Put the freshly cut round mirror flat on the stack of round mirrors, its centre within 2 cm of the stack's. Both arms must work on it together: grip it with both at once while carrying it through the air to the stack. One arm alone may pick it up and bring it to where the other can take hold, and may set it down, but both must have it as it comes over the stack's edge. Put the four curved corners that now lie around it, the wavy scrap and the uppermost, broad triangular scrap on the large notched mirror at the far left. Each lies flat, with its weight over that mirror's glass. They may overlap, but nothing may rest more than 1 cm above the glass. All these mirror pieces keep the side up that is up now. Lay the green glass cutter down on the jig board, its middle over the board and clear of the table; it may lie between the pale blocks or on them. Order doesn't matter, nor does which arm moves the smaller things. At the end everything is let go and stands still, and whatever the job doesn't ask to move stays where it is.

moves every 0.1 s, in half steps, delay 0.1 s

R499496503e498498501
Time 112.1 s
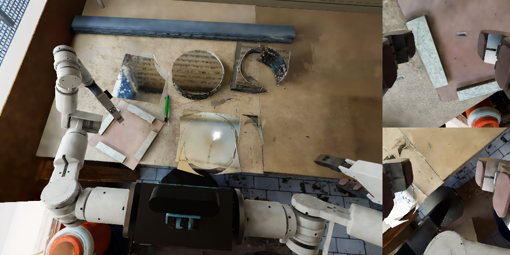C573 R629680263502595531570521431101e672633198 L399753344501600493568495427102e370711318

R496488509501502502500e493490504
R495474522502506503500e489482509
R494460536501510506500e483472515
R494448548504512510500e478466521
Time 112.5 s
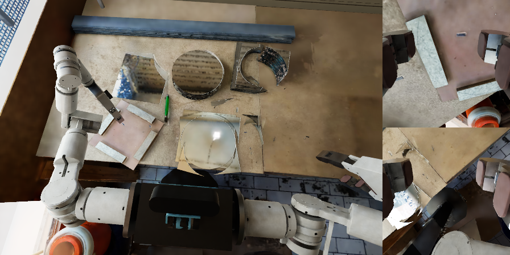C573 R629675267502594533566524429101e670631199 L399753344501600493568495427102e369711318

R494438560505516509500e473462526
R497432572505518509500e465454535
R499428583506520510500e462452545
R501426593508522509500e457452552
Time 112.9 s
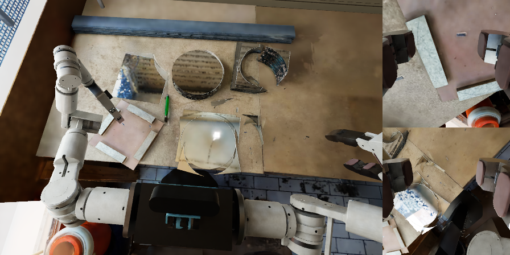C573 R629661282500593538554532422101e664622205 L399753344501600493568495427102e369711318

R503426604508524509500e451450562
R506428613508524509500e446452573
R508436620507526507500e441456583
R511444625504528507500e436460591
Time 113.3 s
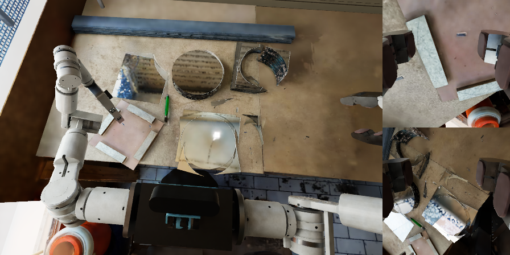C573 R631644305502589545536541416101e654612219 L399753344501600493568495427102e369711318

R512456626504526507500e434470599
R513468628504526507500e435482601
R512482626504526507500e433490605
R513500621503526505500e433502605
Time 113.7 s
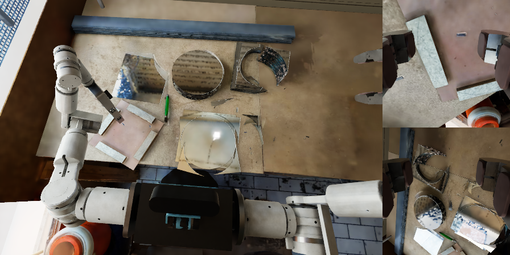C573 R635633333507587548514547413101e640607239 L399753344501600493568495427102e369711318

R512516615500526504500e429510607
R512530608499526505500e426520606
R512544596499526505500e429528599
R510556585496524505500e433536593
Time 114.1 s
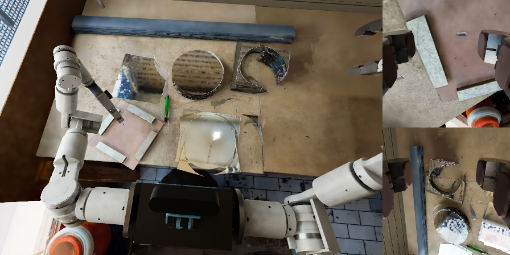C573 R640636357514587548493549413101e625609261 L399753344501600493568495427102e369711318

R507566573495522503500e425540588
R507574561495522503500e438544575
R504578549493518504500e442546566
R504576537492516502500e449544555
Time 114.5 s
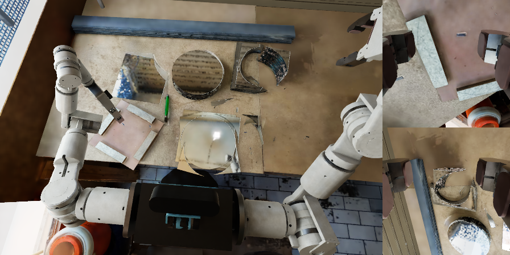C573 R643649371520588542476546415101e612618278 L399753344501600493568495427102e369711318

R513568525494516501500e455544549
R520560514495516499500e456548548
R511550510495512499500e469540533
R498540508496506500500e480526517
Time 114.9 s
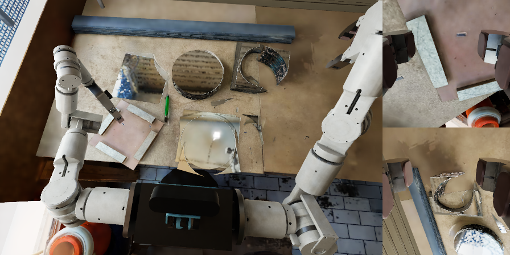C573 R646663377524590536466543416101e604626288 L399753344501600493568495427102e369711318

R502524503e484516508
R493514504e490506499
R485508507
R489506505
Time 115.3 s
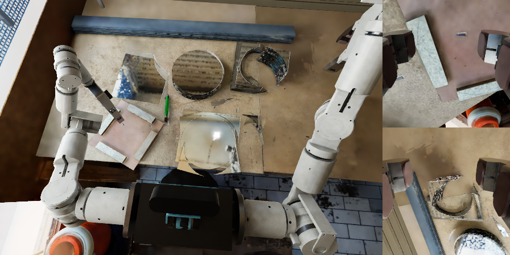C573 R647666377525591534464542417101e601629290 L399753344501600493568495427102e369711318

R496504500
R494504501
R495504503
hold
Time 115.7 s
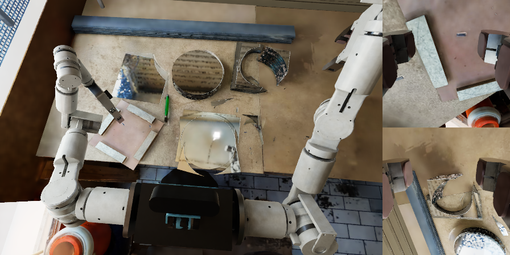C573 R646667377525591534464542416101e601629290 L399753344501600493568495427102e369711318

hold
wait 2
R500496500501502502500e503498498
R498488504506506506500e498496497
R498478508513510511500e489498497
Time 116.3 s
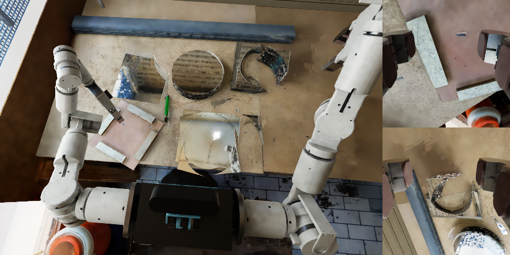C573 R645667377524591535463541417101e601629290 L399753344501600493568495427102e369711318

R496472512519514516500e481496495
R495474510520518521500e481492493
R494482506519522528500e482490490
R497494502518526533500e479490489
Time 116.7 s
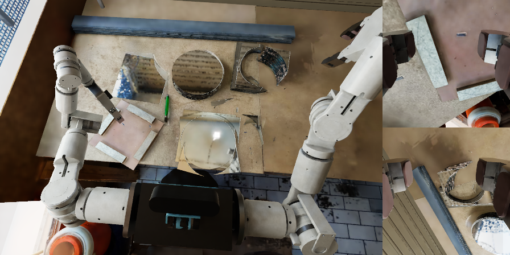C573 R646661379517588544446546429101e597628289 L399753344501600493568495427102e369711318

R494516494516528537500e473492491
R491542485511530540500e469494491
R487570475501532544500e472492489
R475598464494532544500e474492488
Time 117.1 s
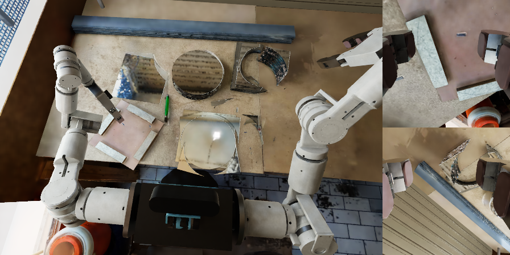C573 R645667377502586550420532449101e592626287 L399753344501600493568495427102e369711318

R463622450487532543500e468496489
R449642435477530542500e473496491
R438652418469526538500e476496491
R428654401466524533500e471498492
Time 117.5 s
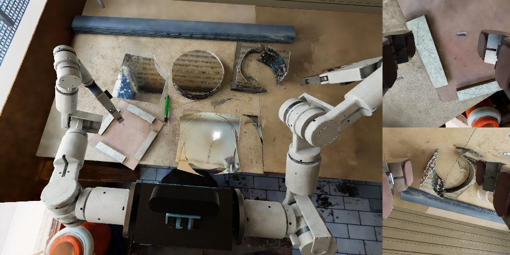C573 R637696364485591540405498469101e586625285 L399753344501600493568495427102e369711318

R422648388464522529500e470500493
R420634380461516524500e475502494
R426614379462512518500e478502495
R436592384466510514500e481502495
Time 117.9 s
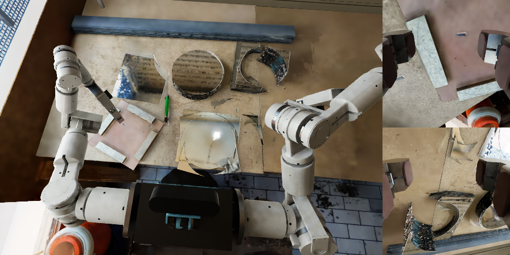C573 R621726339471594516404473488101e581625283 L399753344501600493568495427102e369711318

R447570399470508509500e484502496
R461546425478504506500e486500497
R478524457488502503500e495500499
R493508485e496500498
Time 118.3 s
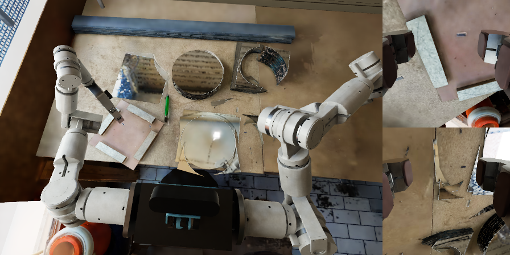C573 R612740320466594499406466499101e578626283 L399753344501600493568495427102e369711318

hold
hold
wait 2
R495506510500500504500e511504507
R478526537498496513500e540514527
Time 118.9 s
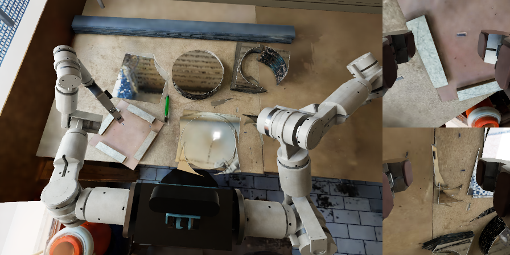C573 R611741319465594498406465500101e579626284 L399753344501600493568495427102e369711318

R458548566496494524500e573532551
R439562584495496534500e599552566
R431566591495498538500e613568567
R432560588497500542500e618578559
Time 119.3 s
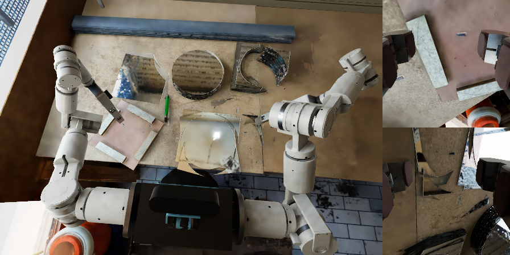C573 R601751335448585495415448498101e594634293 L399753344501600493568495427102e369711318

R445546578500504538500e610580545
R462530561500506531500e583568529
R478516537500504519500e552544515
R494508513500502507500e519516505
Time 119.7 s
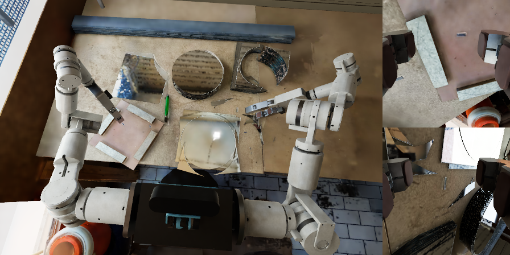C573 R590759350428570496430428500101e614648302 L399753344501600493568495427102e369711318

hold
hold
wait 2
R500502500500500500475
R500504500500500500475
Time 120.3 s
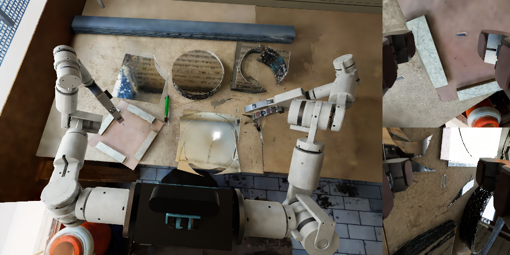C573 R589760351427568497432427501090e616650303 L399753344501600493568495427102e369711318

R500506500
R500506500
R500504500e509490495
R500504500e512488493
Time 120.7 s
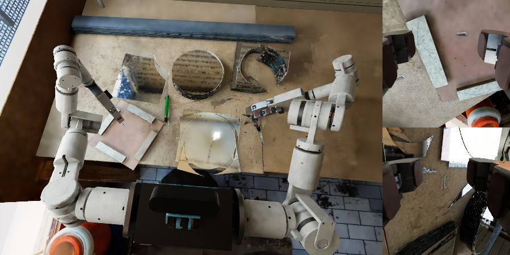C573 R589761351427568496432427501076e617651303 L399753344501600493568495427102e369711318

R498502501500500500475
R500504500500500500476
R499504498
R499506498
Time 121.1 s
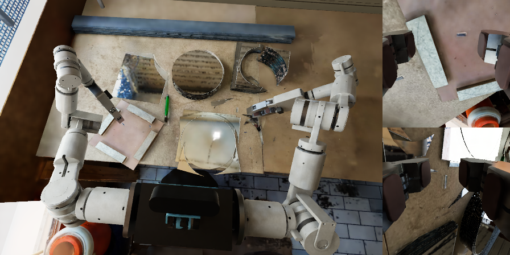C573 R589761351427568497432427501051e618650302 L399753344501600493568495427102e369711318

R500506500
R500504500e511492495
R500504500e513490494
R498502501
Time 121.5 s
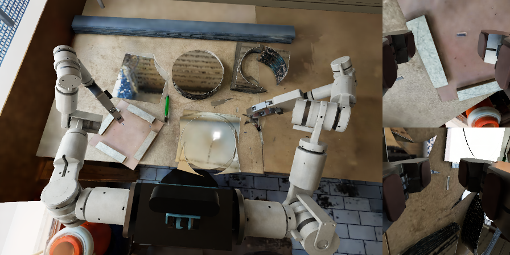C573 R589763351427568496432427501051e619650302 L399753344501600493568495427102e369711318

R498504501
R500504500
R500506500
R500506500
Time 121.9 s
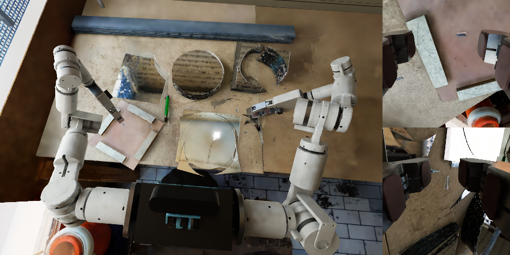C573 R589763351427568497432427501051e620649302 L399753344501600493568495427102e369711318

R500506500e511494495
R500506500e513492494
hold
R500504500
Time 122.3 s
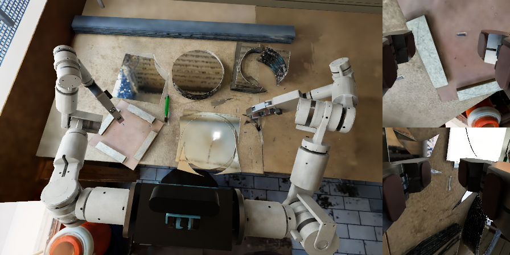C573 R589765351427568496432427501051e622649302 L399753344501600493568495427102e369711318

R500506500
R500504500
R500504500
R500506500
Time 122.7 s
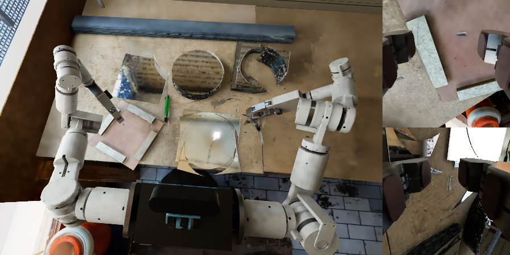C573 R589765351427568497432427501051e622649302 L399753344501600493568495427102e369711318

Re511492495
R500502500e512492493
R498500501
R500504500
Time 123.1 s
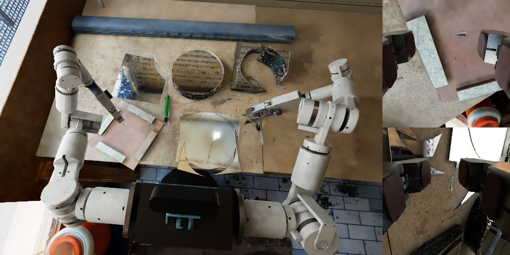C573 R589766351427568497432427501051e624649301 L399753344501600493568495427102e369711318

R500506500
R500506500
R500506500
R500500500
R500500500
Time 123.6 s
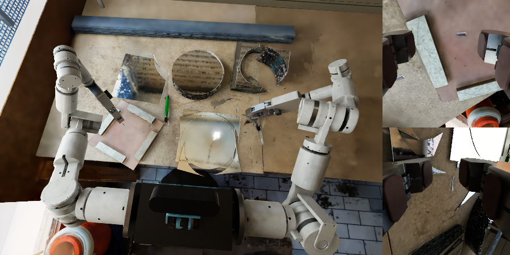C573 R589767351427568497432427501051e624650301 L399753344501600493568495427102e369711318

R501500502
hold
hold
hold
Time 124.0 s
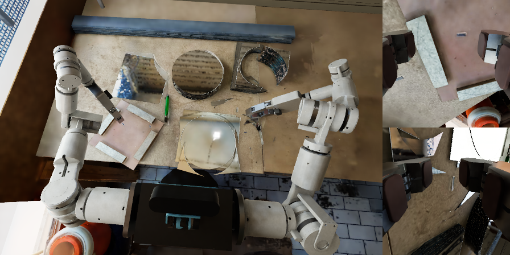C573 R589767351427568497432427501051e624650301 L399753344501600493568495427102e369711318

R501506497
R501510495
R507508503
R513504511
R515502512
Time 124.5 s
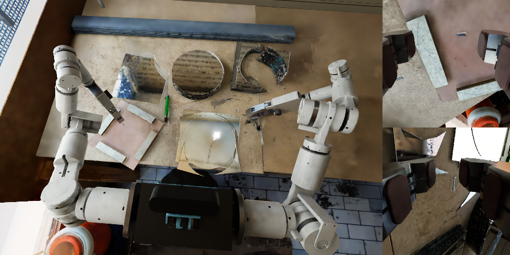C573 R590768352426568497432426501049e625651302 L399753344501600493568495427102e369711318

R512500512e521504496
R511502510e522502494
R509498511
R508500509
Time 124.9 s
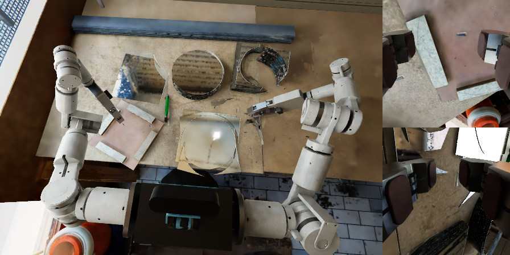C573 R592768354426568496432426501049e629653301 L399753344501600493568495427102e369711318

R506502506
R506500506
R506500506
R504502507
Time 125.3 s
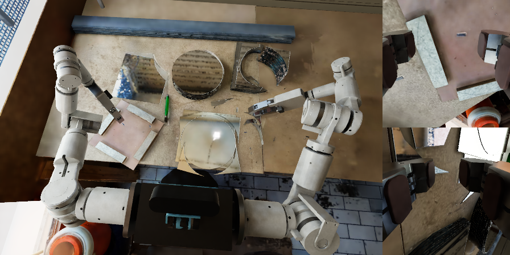C573 R594768355427568497432427501051e631655302 L399753344501600493568495427102e369711318

R504502507e517500494
R506500506e519498493
R503498505
R503500505
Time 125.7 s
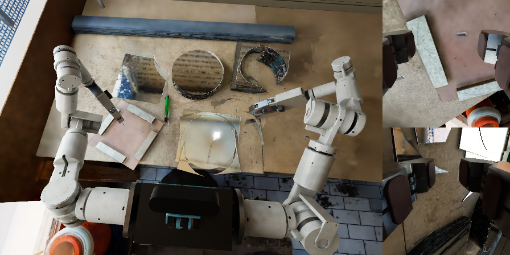C573 R594768357427568497432426500051e633656301 L399753344501600493568495427102e369711318

R503500505
R503500505
R502502503
R502502503e513496494
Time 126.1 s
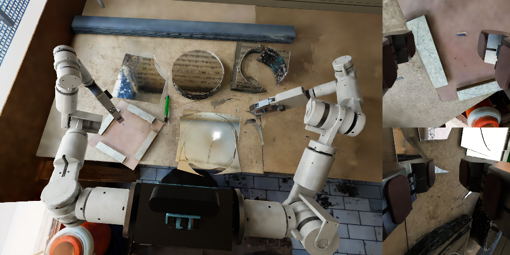C573 R595768358427568497432427501051e634657301 L399753344501600493568495427102e369711318

R502500503e515496493
R503498505
R503500505
R502500503
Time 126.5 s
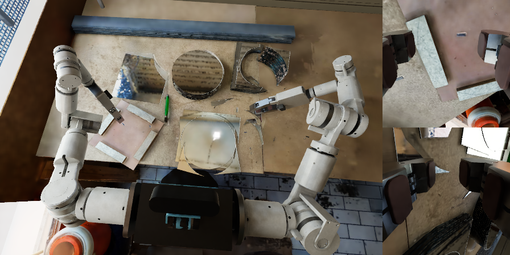C573 R596768359427568497432427501050e636657301 L399753344501600493568495427102e369711318

R504500502
R505500504
hold
Re510494494
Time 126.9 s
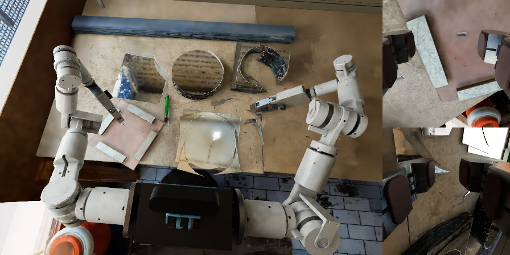C573 R597768359427568497432427501051e637658301 L399753344501600493568495427102e369711318

Re509492495
hold
hold
hold
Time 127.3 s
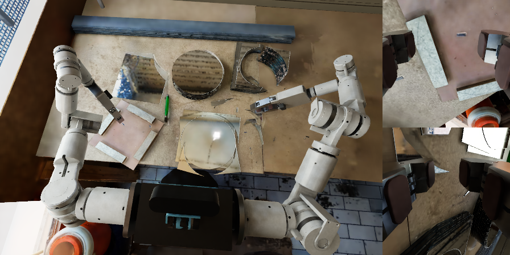C573 R597768360426568497432426501051e638658300 L399753344501600493568495427102e369711318

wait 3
R511502498
R523502495502502499500
R527502495e519492489
R526502493500504500500
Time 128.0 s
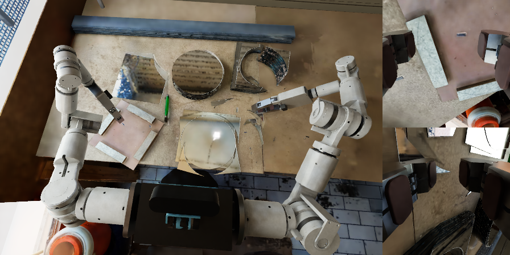C573 R599768359427568497432427500049e640658299 L399753344501600493568495427102e369711318

R526502493
R520500495
R520502495500502500500
R524502493500504500500
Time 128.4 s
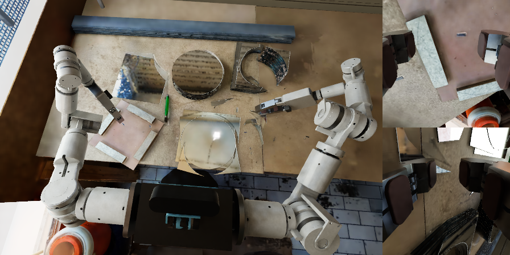C573 R604768358427568499432427502049e643658298 L399753344501600493568495427102e369711318

R525500492
R526500489502504499500e522488482
R526500489e524484481
R520498490500504500500
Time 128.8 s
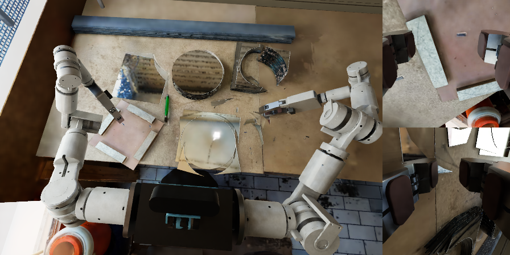C573 R610769355427568501432427504048e647656295 L399753344501600493568495427102e369711318

R518500487500506500500
R519500481500506500500
R518498480500506500500
R518498480500506500500
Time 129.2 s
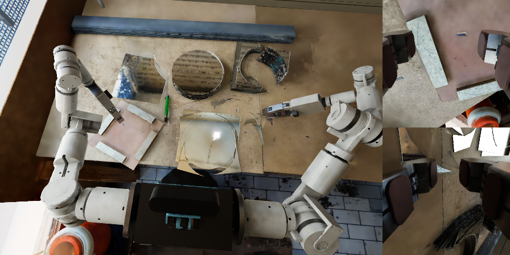C573 R614769352427568504432427506048e649653292 L399753344501600493568495427102e369711318

R520500479500506500500
R516500483
R517500485500506500500
R520500483500508500500
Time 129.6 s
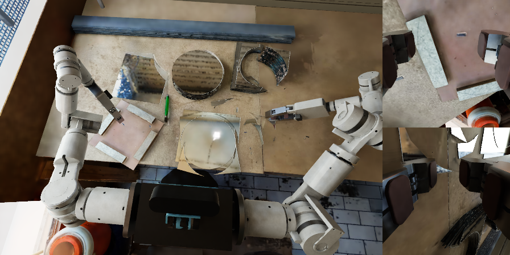C573 R618769348427568507432427509048e651649289 L399753344501600493568495427102e369711318

R522500482500508500500
R520500483500508500500
R522500482500506500500
R518500484500506500500
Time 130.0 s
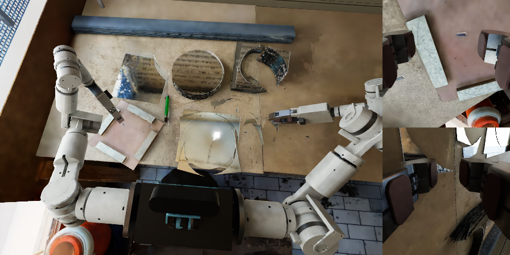C573 R622769345428568512433427513048e653646285 L399753344501600493568495427102e369711318

R518500487500506500500
R522498486500508500500
R525500487500508500500
R524502485500508500500
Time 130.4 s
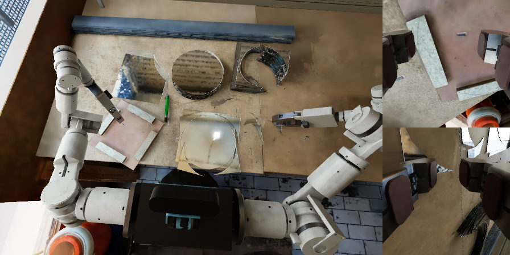C573 R627769342429568516434427517048e655644282 L399753344501600493568495427102e369711318

R522500486500508500500
R520500487500508500500
R518500484501508502500
R516500481501508502500
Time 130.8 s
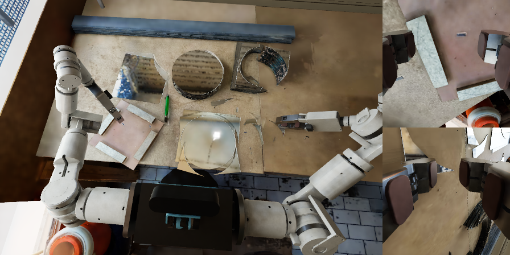C573 R632769339430568520435427521048e657642278 L399753344501600493568495427102e369711318

R518500480500510500500
R518500480500510500500
R518500480500510500500
R512500485500506500500
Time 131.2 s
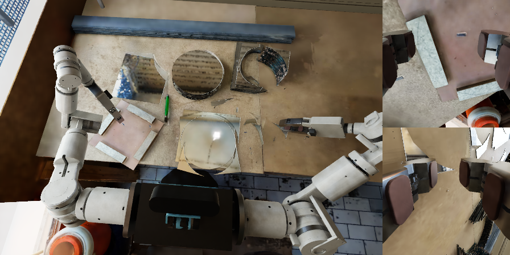C573 R636769335431568526437427526048e659639274 L399753344501600493568495427102e369711318

R508500483500506500500
R510500478500510500500
R510500475500510500500
R510500475500510500500
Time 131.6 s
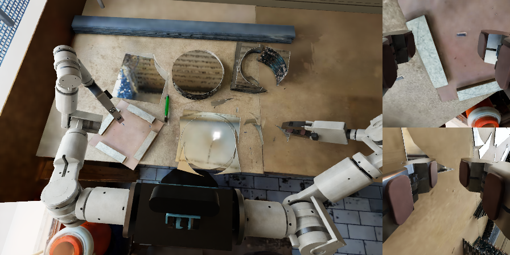C573 R639769331433568530439427530048e660636270 L399753344501600493568495427102e369711318

R512500474500510500500
R509500480500506500500
R503500482498504501500
R502500476
